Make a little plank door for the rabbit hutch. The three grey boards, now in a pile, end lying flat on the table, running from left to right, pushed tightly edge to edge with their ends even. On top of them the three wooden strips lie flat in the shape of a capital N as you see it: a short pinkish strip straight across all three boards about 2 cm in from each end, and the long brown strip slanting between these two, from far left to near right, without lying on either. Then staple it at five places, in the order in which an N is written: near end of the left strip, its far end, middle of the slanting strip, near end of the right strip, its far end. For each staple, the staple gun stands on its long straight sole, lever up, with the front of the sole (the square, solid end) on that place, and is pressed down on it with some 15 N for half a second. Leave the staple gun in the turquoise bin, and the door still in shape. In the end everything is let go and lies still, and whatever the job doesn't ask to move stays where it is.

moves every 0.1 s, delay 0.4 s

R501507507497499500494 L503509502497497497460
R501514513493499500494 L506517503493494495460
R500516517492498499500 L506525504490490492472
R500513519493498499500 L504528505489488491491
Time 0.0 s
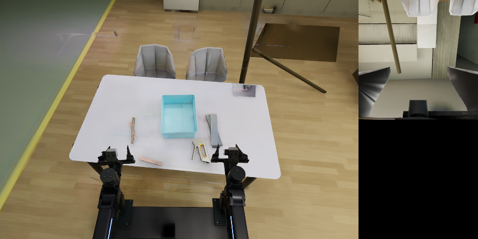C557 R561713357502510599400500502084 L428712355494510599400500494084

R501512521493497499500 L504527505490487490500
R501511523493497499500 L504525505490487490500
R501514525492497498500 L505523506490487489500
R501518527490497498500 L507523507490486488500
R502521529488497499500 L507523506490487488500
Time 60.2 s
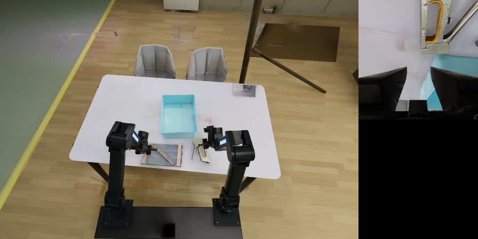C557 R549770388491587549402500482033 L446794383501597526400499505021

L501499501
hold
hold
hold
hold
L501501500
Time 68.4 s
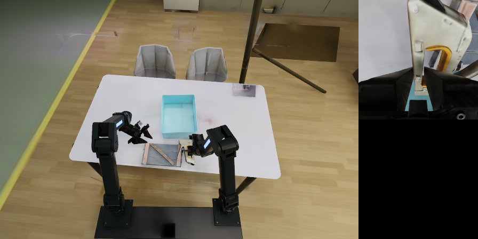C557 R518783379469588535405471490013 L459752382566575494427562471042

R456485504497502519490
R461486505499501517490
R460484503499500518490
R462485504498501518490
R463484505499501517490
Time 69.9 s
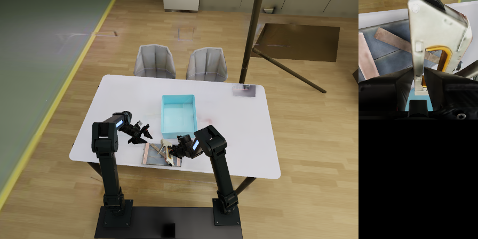C557 R487781374436574522427433512013 L459752382566575494427562471042

R486485506504497507490
R488486506504497506490
R489486505504497506490
R489486505504497505490
R489487505504497505490
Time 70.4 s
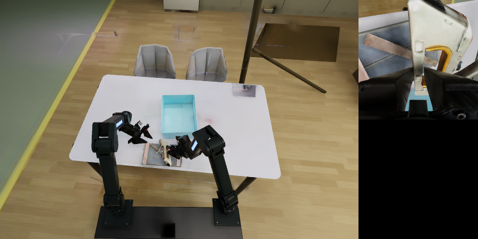C557 R484780374433571522430430514013 L459752382566575494427562471042

R491488505504498505490
R494491504503498503490
R497495503
hold
hold
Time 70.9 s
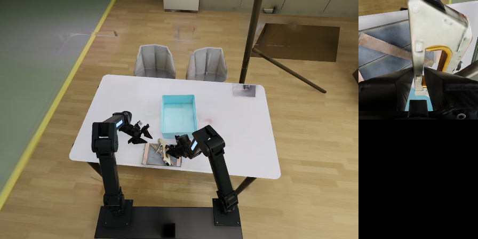C557 R482779374431569522432428512013 L459752382566575494427562471042

hold
L506507499499501500500
L513514498
L521522498
L524527498499501500500
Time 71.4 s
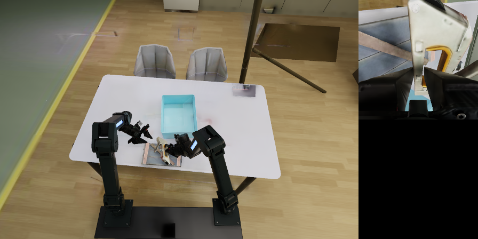C557 R481777375429567522433427510013 L459752382566575494427562471042

L516519499
L513516498
L514516498
L511514498
L510513499
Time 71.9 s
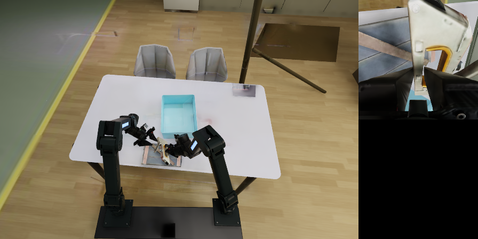C557 R481777375430567522433427510013 L467761381566575490426562473042

L509512499
L510513497
L507510498
L505509499
L505508499
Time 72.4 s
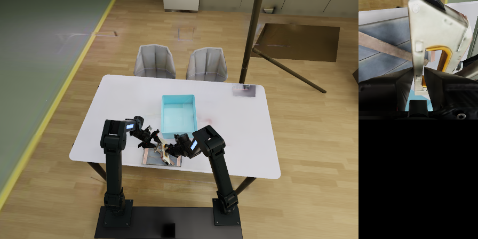C557 R481777375429567522433427510013 L472766381566575491426562473042

L505508499
L504508498
L504508498
L504508498
L502506499
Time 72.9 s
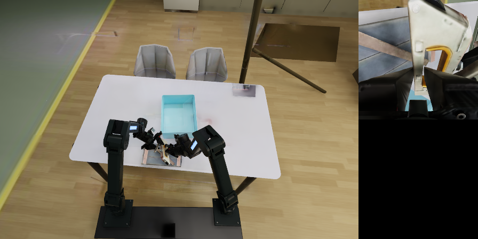C557 R481777375429567522433427510013 L476770380566574491426562473042

L500504499
L499502499
L499502499
L499502499500499501460
L499502499500499501460
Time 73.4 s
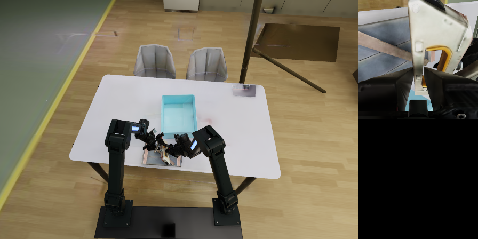C557 R481777375429567522433427510013 L478772380566574491427562472042

L499501500500499501473
L499500501500500500481
L499500501501500500481
L500500501501500500481
hold
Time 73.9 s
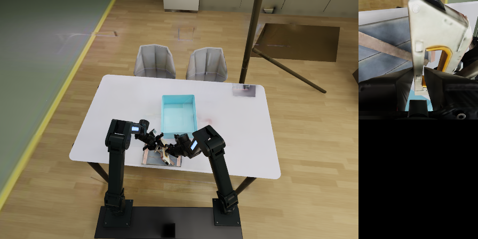C557 R481777375430567522433427510013 L478773380566574491427562472020

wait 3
R500500500500501501520
R500500500500501501520
R501500500500501500515
R504505497 L502498498
R504507497498501497500 L504496497498500497490
R504506497 L504496498498500497490
R504506497 L504496498499500497490
R504505498 L504496499499500497490
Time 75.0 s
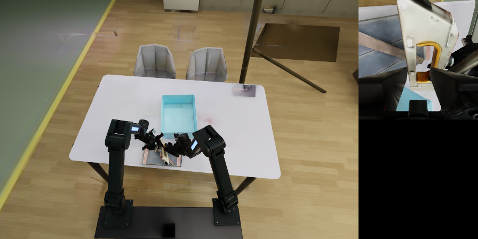C557 R480775376428565523435424508032 L476774380564577492425560472020

R503505499 L504496500
R503504499 L502497501
R502503499
R510495502
R518488505
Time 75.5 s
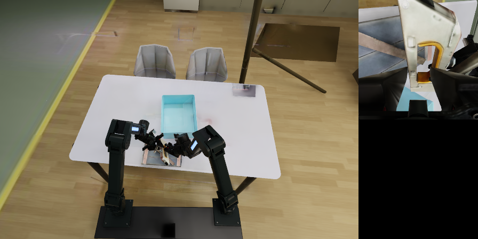C557 R480776375429566523434425509032 L477773379565575491426561472020

R526482508501500500500
R530481507503499501500
R530482505502498501500
R532484504504498501500 L494501500502503504490
R534485502505499501500 L488502500503505507490
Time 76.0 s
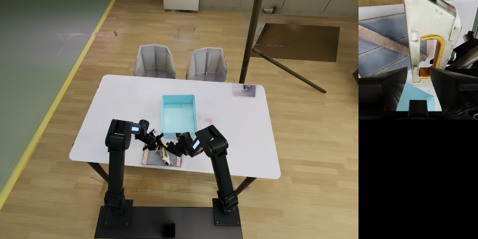C557 R486772377429567524433426510032 L477773380566575491426561472020

R534487501506499501500 L483504501505507510490
R534486502507499501500 L480505502506507512490
R534486502507499501500 L480505502506508513490
R535486502507499501500 L480505501506508513490
R534485502507499501500 L480505501506509513490
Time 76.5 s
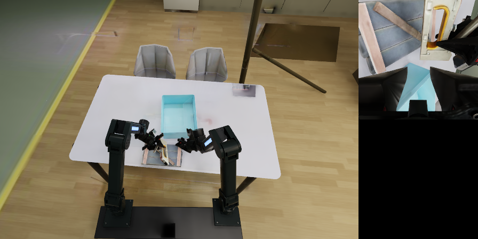C557 R502765380429564528434425506032 L475773379562578490423558476020

R534486501507498501500 L479505501506509514490
R533486501507498501500 L478505501506508514490
R534486500506499501500 L478504501506508514490
R534485500506499502500 L478504501505509514490
R533485501507498502500 L477506499505509515490
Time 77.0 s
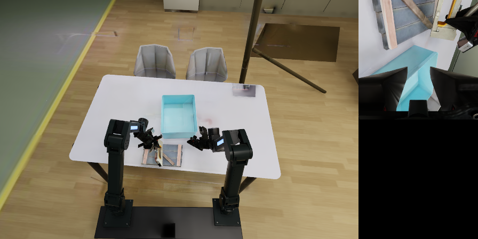C557 R518759382429561535435424500032 L469774380549586490413548488020

R532485502507498501500 L473506499506510517490
R531484502507498501500 L471506501507511519490
R518489500505498501500 L469506502508512520490
R505494499503498501500 L468506502508513521490
R498497500 L468505502508512520490
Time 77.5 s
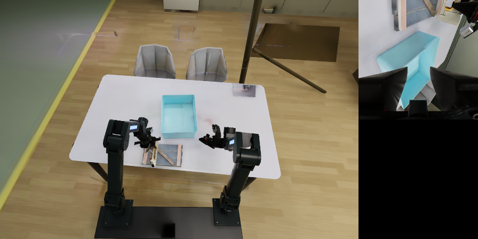C557 R537753384429556542436423494032 L460776380532594492405532504020

R498497500 L470504503508510519490
R499497500 L475503503506508516490
R498497500 L483501503504514511490
R499497500 L488500503503521508490
R500498501 L489500502503534507490
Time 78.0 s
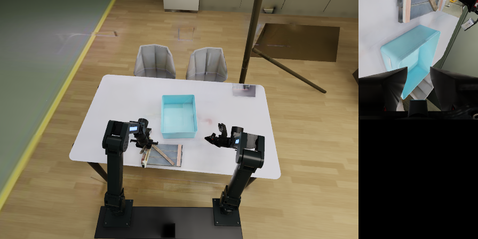C557 R542751384428555543436424491032 L450778380509600498403510522020

L489500502503545507490
L489500501503551507490
L490500501503552507490
L490500501503552507490
L490500501503553507490
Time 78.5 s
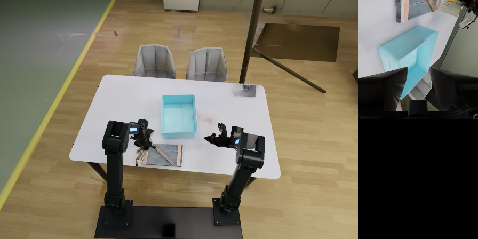C557 R541750384427554543437423489032 L448778380506600499414505551020

L489500501503553507490
L489500501503553507490
L490500501503553507490
L490500500503552507490
L490500500503552507490
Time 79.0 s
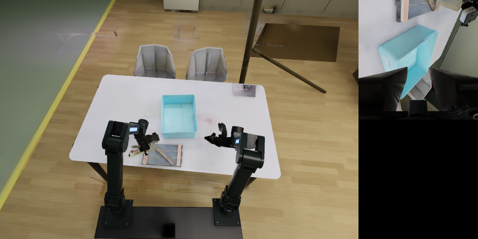C557 R541750384427554543437423489032 L448778381506600499484502599020

L490500500503553507490
L489500500503553507490
L489500500503553507490
L489500500502553507490
L489500500502552507490
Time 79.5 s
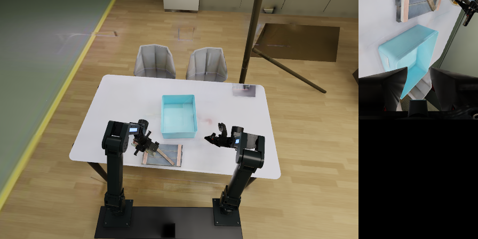C557 R541750384427554543437423489032 L449778381506600499553498585020

L489500500502543507490
L489500500502534507490
L489504500501519507490
L489508500501508507490
L489510500501502507490
